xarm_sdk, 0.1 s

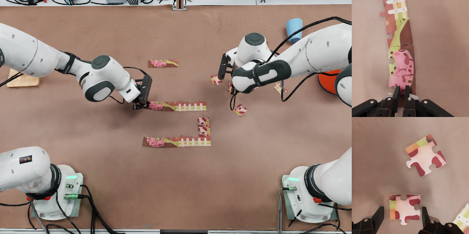R 456 -260 20, -1 0 -100, 97 -25 0, 65. L 369 166 16, -5 -36 -93, -98 18 -1, 12. Camera -87 6 1038, 35 2 -94, 1 -100 -2
right.set_servo_cartesian([456.4, -259.5, 20.1, -179.7, 0.3, 75.6])
right.set_gripper_position(618)
left.set_servo_cartesian([368.5, 166.1, 15.9, -179.2, -21.3, -100.7])
left.set_gripper_position(114)

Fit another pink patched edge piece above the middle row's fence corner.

right.set_servo_cartesian([459.3, -256.7, 10.0, -179.9, 0.1, 75.5])
right.set_gripper_position(612)
left.set_servo_cartesian([364.8, 168.1, 12.9, -179.8, -21.2, -100.3])
left.set_gripper_position(115)
